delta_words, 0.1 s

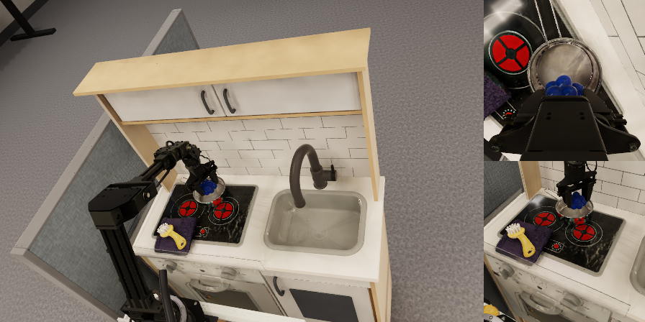R -353 783 699, 0 100 4, 76 -3 65, 43. Camera 852, -23 70 68, 95 31 0

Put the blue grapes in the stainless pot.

R left 10 down 14 away 14 ccw 3 close 43
